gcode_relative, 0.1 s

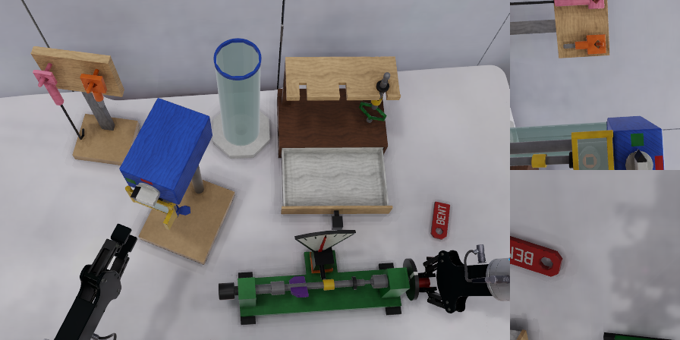R 287 -247 50, 19 49 -85, -98 3 -21, 15. L 333 178 256, 89 -46 0, 0 0 100, 29. Camera 133 33 914, 39 -4 -92, -9 -100 0

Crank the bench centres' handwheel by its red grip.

T1 G91 G1 X0.0 Y0.0 Z0.0 A0.0 B0.0 C0.0 S9.9
T2 G91 G1 X0.0 Y0.0 Z0.0 A0.0 B0.0 C0.0 S29.6
